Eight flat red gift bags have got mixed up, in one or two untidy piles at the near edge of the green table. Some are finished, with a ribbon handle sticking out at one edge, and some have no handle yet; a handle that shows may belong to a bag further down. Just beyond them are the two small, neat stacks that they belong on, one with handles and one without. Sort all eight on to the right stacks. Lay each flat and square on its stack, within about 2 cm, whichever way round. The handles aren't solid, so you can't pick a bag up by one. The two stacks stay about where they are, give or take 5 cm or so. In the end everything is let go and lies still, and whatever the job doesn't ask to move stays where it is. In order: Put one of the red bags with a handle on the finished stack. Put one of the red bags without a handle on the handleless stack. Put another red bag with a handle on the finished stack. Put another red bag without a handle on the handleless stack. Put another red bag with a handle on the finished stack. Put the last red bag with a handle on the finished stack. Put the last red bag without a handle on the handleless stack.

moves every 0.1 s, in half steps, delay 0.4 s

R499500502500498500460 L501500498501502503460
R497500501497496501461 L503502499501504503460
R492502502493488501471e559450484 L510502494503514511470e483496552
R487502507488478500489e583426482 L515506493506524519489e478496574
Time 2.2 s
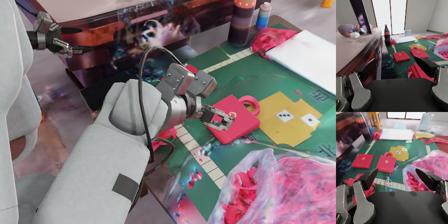C547 R530636381557561555570498428101e462592251 L444633448585529544546500411101e305575378

R479504509481466501500 L527502488510538528500
R471508511476460503500 L533504486513546534500
R474506511474456502500e593414510 L539500487517550536500
R471508511476456503500e589422517 L539502487516552538500
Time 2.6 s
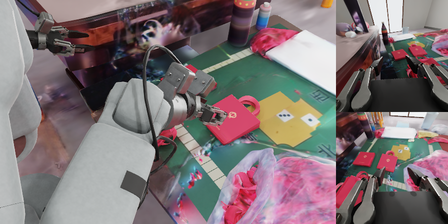C547 R529636382553564556574497433063e468587249 L445634447586534538539504408062e303575385

R473512508475456500500 L540502485515550535500
R468514512476458503500 L541504488516548534500
R472516510477460501500e590412549 L539512483513548534500
R465522506474456502500e594402565 L539516483513546534500e619452720
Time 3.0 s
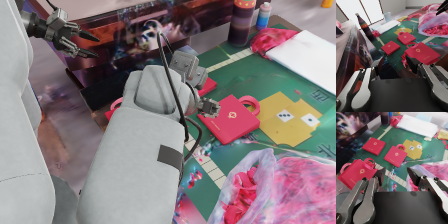C547 R521638384533575558591491460062e485572250 L450638442582556513504517401061e302577411

R462528500471452503500e597396578 L538520484512544532500e647392728
R457536495467448502500e600388596 L525534488516544534500
R455544491463446500500e600390609 L519546490513546534500e678378654
R478534481470458497500e576400590 L508540507516532534500e670360631
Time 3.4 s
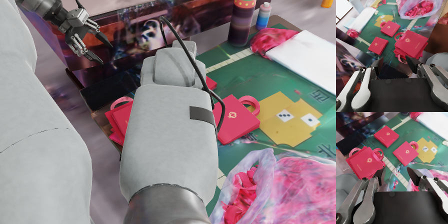C547 R514641388517582554598489486062e500560257 L457641437565575492465520408061e316579447

R486536476471460495500e565412590 L507550513521536541500e713332628
R482538483475464496500e554438589 L506562519527542547500e747320615
R470538497480470498500 L505574528531550551500e776314596
R461538501484474500500 L501584544538552555500e786318569
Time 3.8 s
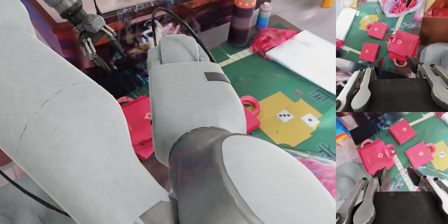C547 R502647390500589545599493514062e514549270 L465644428553582479443517420061e341567477

R460538503486476501500 L501586560541552554500e778326538
R466534500487480502500e526472582 L505572571540542544500e731352507
R473528499490484501500e521466575 L516546563530526525500e657400483
R494514499494492499500 L511520529513510509500
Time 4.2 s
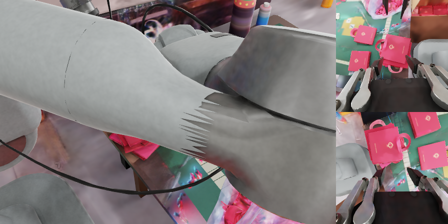C547 R497653389493595531593495535062e523540286 L468648418539587470428509431061e363559487

R498506499 L501510507504504505500
Re501480519 L499504502e520480493
Re501480519 Le515482494
L500500504
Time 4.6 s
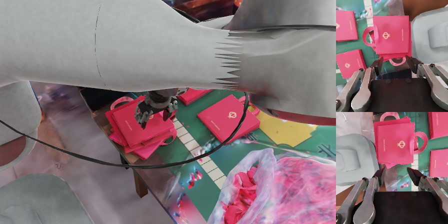C547 R490659389488597522588500548062e528536300 L470660425512597481413501452061e400538490

hold
hold
hold
hold
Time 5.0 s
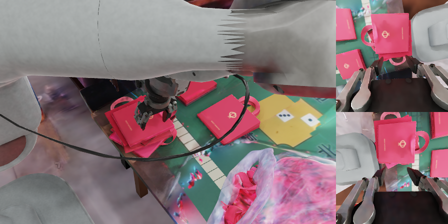C547 R490660389488597522588500548062e528533303 L469660425510598482412500453061e404535489

hold
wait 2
R502508501503498495500 L502510501500500496500
R504516502505496491500 L504520502502498492500
R495536497505498491500e505500532 L497542501505498491500e518506496
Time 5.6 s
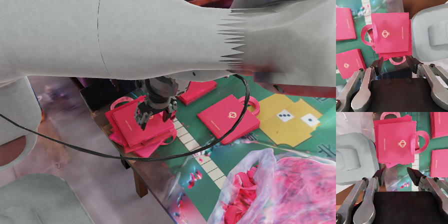C547 R490660389488597522588500548062e528533304 L469660425510598482412500453061e404536489

R493552496505500491500e508506548 L495556497505500491500e532508492
R494558490 L489560496
R493558492 L489558499
R500544496 L496542500
R500530496e502496538 L497528501e534492487
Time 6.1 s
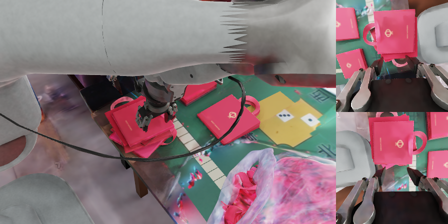C547 R492664390495596526587492548062e529534307 L472666426517597484413508452061e405537489

R498518504e502484547 L503516495e541480484
R500512504 L504510497
R496504511 L506504489
R491502516 L507500483
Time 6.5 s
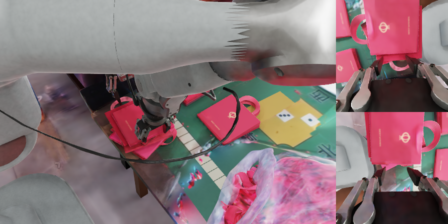C547 R490674389495596526587491548062e530538313 L470675425518597485413508452061e410541487

R492490511e498478529 L507488488e531472485
R493478508e496464523 L506476489e529456484
R495456509 L507456492
R492442507 L503444490
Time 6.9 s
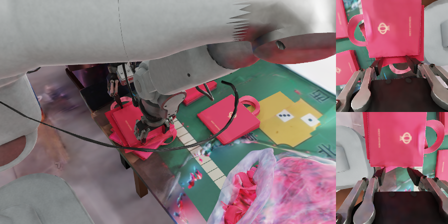C547 R490676391496597526587491549062e530536319 L471677424517597486413508452061e415538485

R492448507 L503450490
R493462508e492456507 L506460489e509452487
R492480507e494470515 L504478489e515464485
R493490508 L505488491
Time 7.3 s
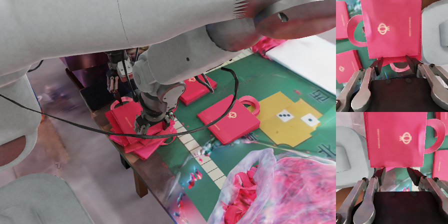C547 R490671391496597525587491548062e529530322 L471672424517598486413508452061e419532483

R490494506 L502496488
R493496505 L504496489
R493496505 L504496489
R492496507 L504496489
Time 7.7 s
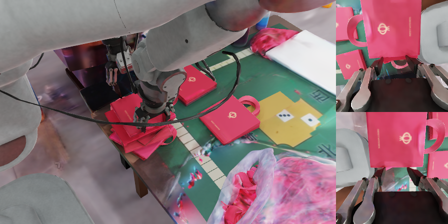C547 R491665391497597525587491548062e528524322 L471666424517598487413508452061e419525482

R492496507 L504496489
R492496507 L504496489
R501496507 L512496491
R509496509 L520496493
R551496519501498498500 L561494501496502495500e533490481
R589498526e494474511 L596494507495500493500e544494474
R629502539501498494500e494480515 L636498522499500490500
R647508539500498491500 L657504522496500491500
R658526541502500492500 L667522523495498488500
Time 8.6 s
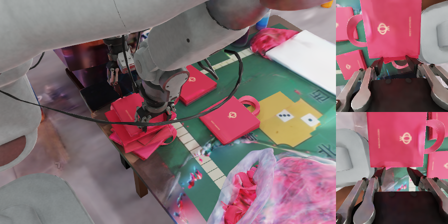C547 R493665391496597524587492549062e528523322 L473666424516598486413507452061e421525481

R658542541501500494500 L665536524495498488500e552588476
R651554537499500493500 L658546520494498490500e549606472
R653556538499498493500e509576537 L658548520494496490500
R621558529498500495500e506580531 L629550514496498491500
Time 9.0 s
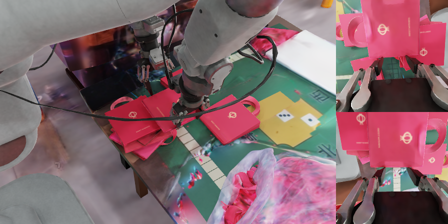C547 R518667397499597523586489550062e527521325 L498668429520597484413510451061e431528475

R594556528502502496500 L603548511498498492500e534596455
R546546520 L556544506e512582474
R519536511 L529534493495498497500
R499526506 L510520490
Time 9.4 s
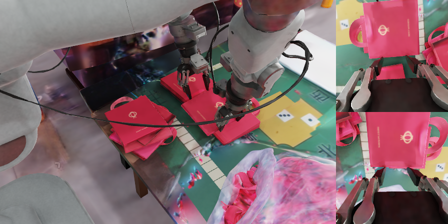C547 R548677403503598522584486552062e529531333 L528678435525595482414513450061e442545468

R494516506 L506512489
R501508494 L496504503
R506506481 L488500514e475516521
R505504482 L489500512e478516520
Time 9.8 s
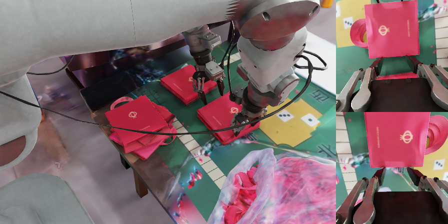C547 R558685405504597522585485551062e529541337 L538686437528594482415515450061e445558462

R503504486 L496500500
R500502496 L498500492
R499502497 L497502496
R499502497
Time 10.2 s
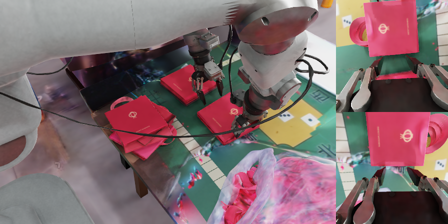C547 R558686404504597523584485552062e529542337 L537687439528594481415516450061e444560463

R499502497
R499502497
hold
hold
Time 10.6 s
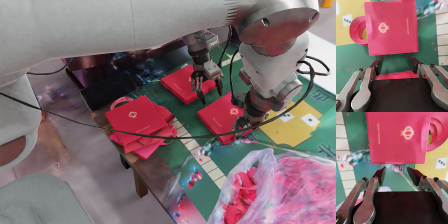C547 R559687403503597523584485552062e529542336 L536687439528594480415515450061e443561464

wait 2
R500488500 L500486500
R500476500 L500474500
R493440501 L494440499
R485416499 L486416497
R446404498501498503500 L451404489501500503500e445444559
R408406493502498505500 L415406481501500507500e425442566
R366436486501498510500e495450434 L378434465497502510500
R344464481500498512500e498478437 L359460462498502508500
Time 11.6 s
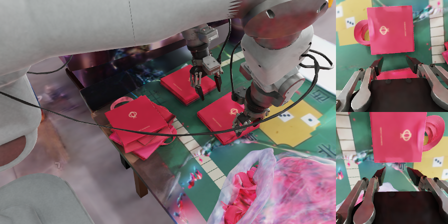C547 R558680402504597522585485551062e529537333 L535680439527594481415515450061e440556468

R328484481501496514500 L340486463499502511500
R329490484501496514500 L335498465500502513500
R332494481500498513500 L338500466500502513500
R333496480500496513500 L340500467500502513500e432466524
